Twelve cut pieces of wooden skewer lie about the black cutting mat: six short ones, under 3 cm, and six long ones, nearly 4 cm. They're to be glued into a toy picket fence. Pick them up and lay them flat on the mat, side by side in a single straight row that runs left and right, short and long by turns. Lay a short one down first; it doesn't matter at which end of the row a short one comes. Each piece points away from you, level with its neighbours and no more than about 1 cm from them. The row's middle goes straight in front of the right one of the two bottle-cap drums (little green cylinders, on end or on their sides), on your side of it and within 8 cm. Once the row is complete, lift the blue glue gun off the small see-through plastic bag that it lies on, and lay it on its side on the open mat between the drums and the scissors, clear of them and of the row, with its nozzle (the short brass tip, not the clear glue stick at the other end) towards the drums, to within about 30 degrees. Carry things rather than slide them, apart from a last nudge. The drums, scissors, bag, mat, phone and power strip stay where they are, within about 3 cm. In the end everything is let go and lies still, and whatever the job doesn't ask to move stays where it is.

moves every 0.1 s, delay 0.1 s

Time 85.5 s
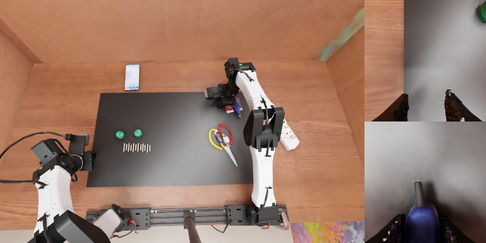C569 R545707353479598497488500599027 L409695285499591541600500503030

R483446494508522501490
R475463483505532501490
R469475475502541502490
R469479471500547503490
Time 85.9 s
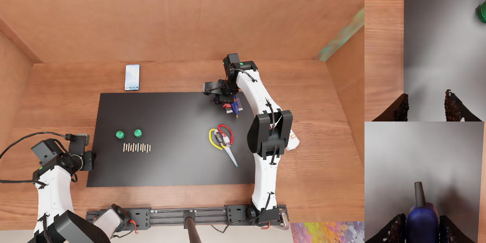C569 R538699349480598507512495599027 L409695285499591541600500503030

R471479472500551503490
R472477474501553503490
R472477475501554502490
R473478475502555502490
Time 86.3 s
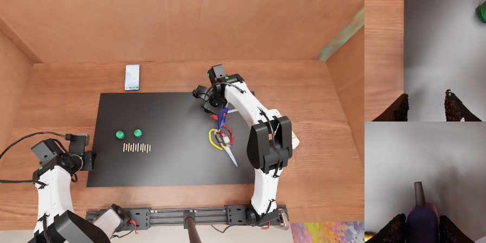C569 R528699339486598513555497583027 L409695285499591541600500503030

R474480476503555503490
R475480477503555503490
R475480478504556503490
R475480478504556503490
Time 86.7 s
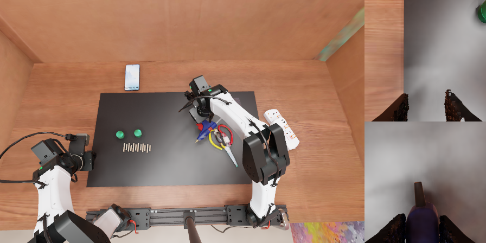C569 R517699330494599516588497547027 L409695285499591541600500503030

R475489475504556503490
R476497476504556503490
R479502479504551503490
R483506481503546502490
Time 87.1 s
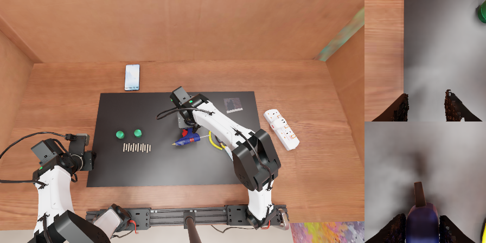C569 R507699321502598518600498499027 L409695285499591541600500503030

R491515487502536501490
R495520492502527500490
R500520496502517500490
R502521499502510499490
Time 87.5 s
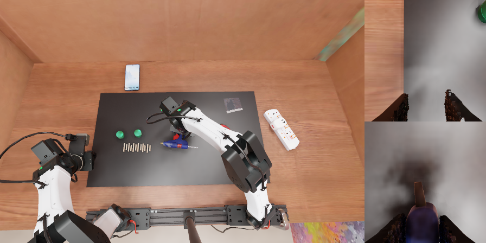C569 R504705317507598517595499470027 L409695285499591541600500503030

R503517499501505499490
R503514500501503499490
R502508500
R502505500
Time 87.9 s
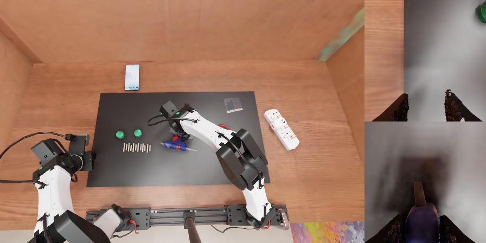C569 R504711316508598517594498465027 L409695285499591541600500503030

R502502500
R502501500
R502501500
R502501500
R502501500
R502501500
